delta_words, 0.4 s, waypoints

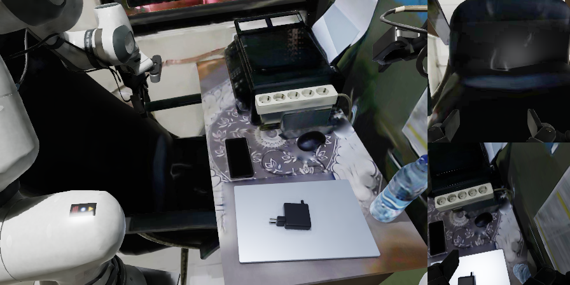R 306 305 406, 7 87 50, 98 2 -18, 89. L -299 639 734, 4 100 -8, 7 -8 -99, 89. Camera 712, -7 75 66, 100 9 0

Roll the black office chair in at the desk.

L right 4 up 8 near 11 cw 1 tipright 1 close 1
